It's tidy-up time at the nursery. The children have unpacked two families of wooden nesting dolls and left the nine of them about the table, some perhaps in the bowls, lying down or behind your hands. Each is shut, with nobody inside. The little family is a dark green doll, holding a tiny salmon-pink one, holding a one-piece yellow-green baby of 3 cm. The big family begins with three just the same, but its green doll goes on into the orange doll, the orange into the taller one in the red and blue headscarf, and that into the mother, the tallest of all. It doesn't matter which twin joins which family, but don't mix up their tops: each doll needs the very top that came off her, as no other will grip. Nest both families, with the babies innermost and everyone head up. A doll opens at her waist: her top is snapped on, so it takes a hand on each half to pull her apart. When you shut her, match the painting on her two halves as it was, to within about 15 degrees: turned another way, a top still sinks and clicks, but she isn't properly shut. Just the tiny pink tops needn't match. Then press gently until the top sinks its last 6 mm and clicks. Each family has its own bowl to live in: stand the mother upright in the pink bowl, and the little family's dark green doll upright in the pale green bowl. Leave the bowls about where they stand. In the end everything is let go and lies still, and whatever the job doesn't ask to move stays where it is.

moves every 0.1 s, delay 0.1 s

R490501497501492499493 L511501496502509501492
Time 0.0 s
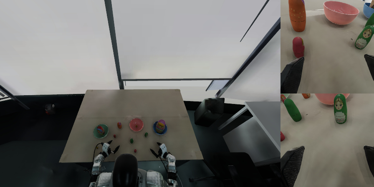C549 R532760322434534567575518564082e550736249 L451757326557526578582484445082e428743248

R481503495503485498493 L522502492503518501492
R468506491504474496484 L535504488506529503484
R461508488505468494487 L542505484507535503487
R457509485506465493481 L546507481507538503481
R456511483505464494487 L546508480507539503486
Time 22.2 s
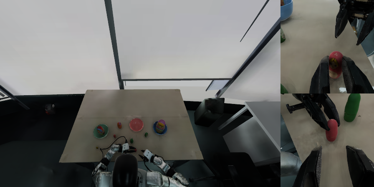C549 R503759309422543546551499586033e564720256 L492761314597525501501502400016e429743274

L500497501
L500497501500500499504
L500497501
L500497501501499499490
L500497501
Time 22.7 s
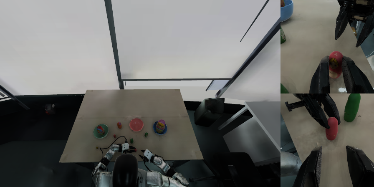C549 R503759309422543546551499586033e564720256 L492760314597525501501501400016e429743274

L499498501500500499504
L499500500
L499501500500500500490
hold
L500501500500500500504
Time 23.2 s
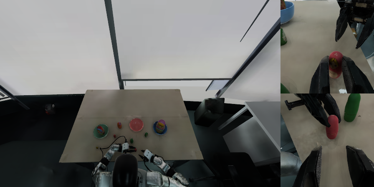C549 R503759309422543546551499586033e564720256 L492760314597524502501502400016e429743274

hold
L500501500500500500490
hold
L500501500500500500504
L500506500
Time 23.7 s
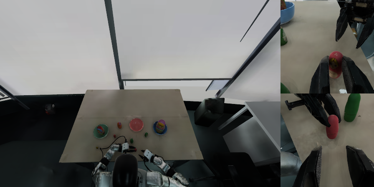C549 R503759309422543546551499586033e564720257 L492760314597524502501502400016e429743274

L500511500500500500490
R497496510499494499505 L500511499
R495493520499488497505 L501510498500500501504
R490491536497480493508 L501506498
R486492544494474490506 L501503498499501500490
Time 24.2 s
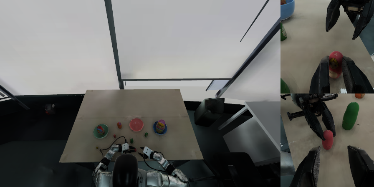C549 R501756315419543539541495591039e562720264 L491763315597524503502502400016e430744274

R483496545492474489507 L501501498
R485503540491476488505 L502501498499501500504
R492508529493483490505 L502500499499500500520
R497507523496489492500 L501501499499500500520
R501505512498495495500 L501500499500501500512
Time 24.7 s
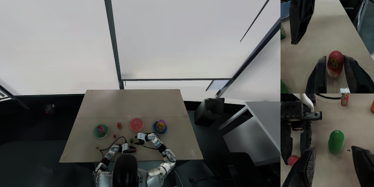C549 R492752333416555503503499600048e552722291 L491764315597524502502502400027e430744274

R501500508
R502498505 L495497500
R500495505 L489495500
R500494505 L472493500500499501500
R500494505 L460492499500499503500
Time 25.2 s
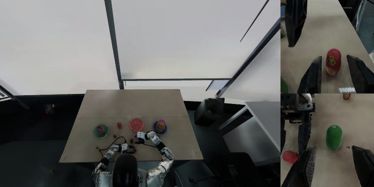C549 R492754334418558499500501600049e549721294 L489763314597525501501501400034e429743274

R500496504 L455494515501499507506
R501498503 L457496532501500510506
R500498502 L472503547501499511506
R500498501 L485509550499498511500
L495513539498498509500
